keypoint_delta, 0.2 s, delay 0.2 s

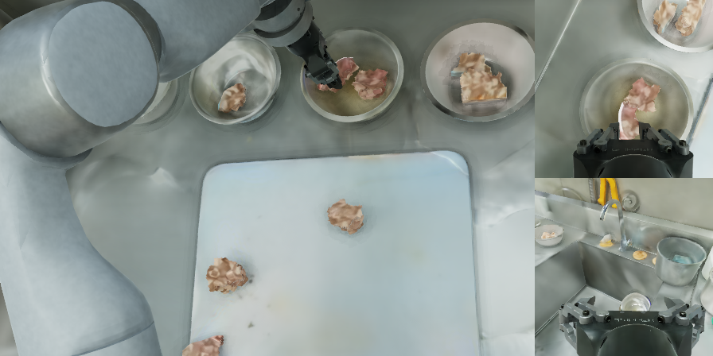R 615 634 94, -31 57 76, 92 -2 39, 102. L -162 825 464, 13 99 4, 32 0 -95, 28. Camera 873, -29 89 34, 95 31 0

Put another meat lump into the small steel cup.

L502515505506500487495500516
